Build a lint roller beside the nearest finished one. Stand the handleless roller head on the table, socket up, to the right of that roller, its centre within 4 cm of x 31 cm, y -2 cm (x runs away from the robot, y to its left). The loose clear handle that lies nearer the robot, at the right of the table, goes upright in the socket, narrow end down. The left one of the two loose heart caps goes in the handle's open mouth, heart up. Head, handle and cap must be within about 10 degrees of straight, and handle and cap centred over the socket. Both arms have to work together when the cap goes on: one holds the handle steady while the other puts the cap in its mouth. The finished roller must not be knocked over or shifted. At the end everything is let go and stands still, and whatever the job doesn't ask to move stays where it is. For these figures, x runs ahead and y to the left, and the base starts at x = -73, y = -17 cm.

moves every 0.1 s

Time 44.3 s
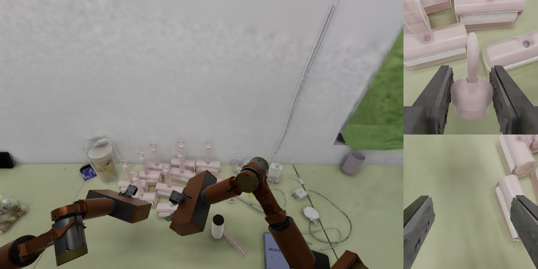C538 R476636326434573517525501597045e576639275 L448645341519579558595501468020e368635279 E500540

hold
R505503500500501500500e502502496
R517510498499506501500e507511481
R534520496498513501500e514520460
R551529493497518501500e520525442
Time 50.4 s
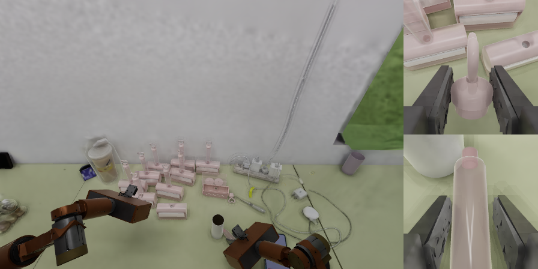C538 R526680326460578549578501563022e603653228 L448645341519579558595501468020e368635279 E500540

R500500500500500500492
R500499500500500500492
R500500500500500500492
R500500500500500500492
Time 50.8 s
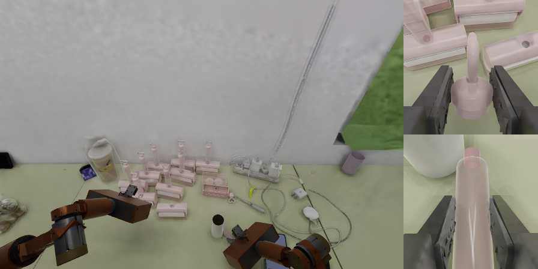C538 R526680326460578549578501563018e603653228 L448645341519579558595501468020e368635279 E500540

R500500500500500500495
R500500500500500500495
R506478496499503502506
R512456492497506504500
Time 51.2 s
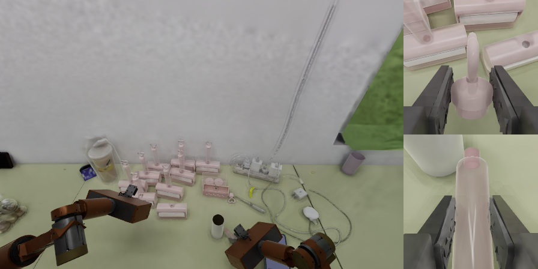C538 R528674325460578548580503560018e601653227 L448645341519579558595501468020e368635279 E500540

R508457494495510507500
R502464497493513509500
R498464498493513509500
R496461498493514509500e478497518
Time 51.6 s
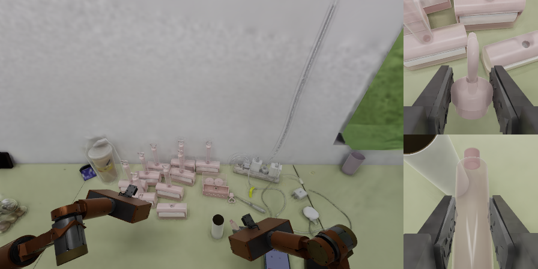C538 R528657323459578548588520542018e591652229 L448645341519579558595501468020e368635279 E500540

R496461498493514509500e482497525
R497460500494513509500
R498477499496507505500
R498494500e500500508
